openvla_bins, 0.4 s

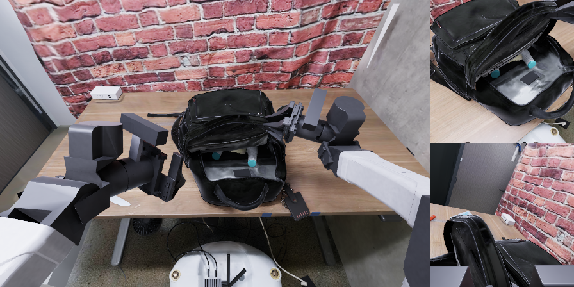R 138 -58 584, -90 -31 30, 40 -87 29, 18. L -109 78 481, 48 -13 87, 83 39 -40, 73. Camera 632, -2 -69 -73

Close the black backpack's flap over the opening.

137 148 123 173 137 97 125 128 128 128 128 128 128 255
